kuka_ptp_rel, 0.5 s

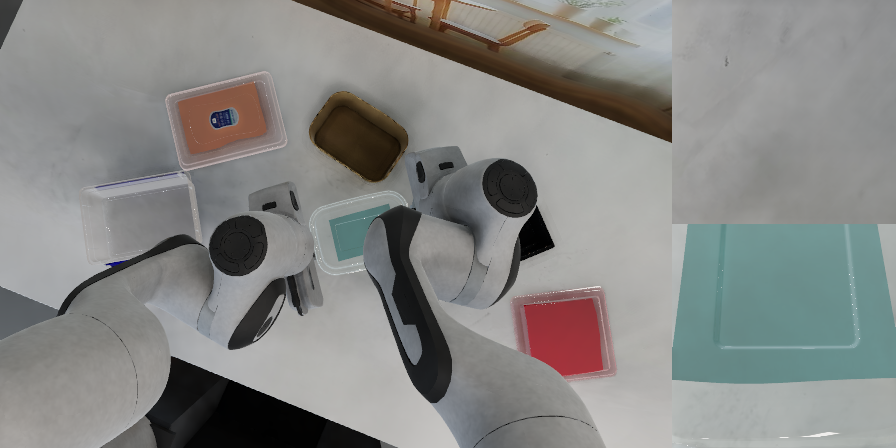R joints -17 30 27 -117 -3 139 -72, 570 -101 107, -11 19 -98, 80 59 2, 22. L joints 0 17 -20 -146 -14 172 -87, 456 52 92, 13 -18 -97, 80 61 -1, 24. Camera 438 -14 973, 8 4 -100, 40 -92 0

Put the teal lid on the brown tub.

R: PTP_REL {A1 2.49, A2 1.94, A3 -1.57, A4 3.44, A5 1.30, A6 1.91, A7 12.67}
R: GRIP(23.0)
L: PTP_REL {A1 6.24, A2 6.07, A3 -0.28, A4 11.70, A5 3.94, A6 -9.83, A7 15.64}
L: GRIP(24.3)
